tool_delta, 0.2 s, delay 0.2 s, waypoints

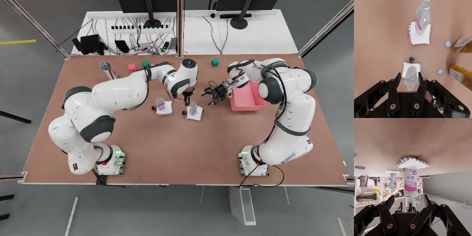R 203 921 498, -84 17 -51, 52 0 -85, 89. L 55 835 447, 0 100 -3, -1 3 100, 55. Camera 1051, -1 93 36, 100 1 0

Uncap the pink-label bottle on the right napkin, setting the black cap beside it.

R500500501500500499499 L509498478497501496501
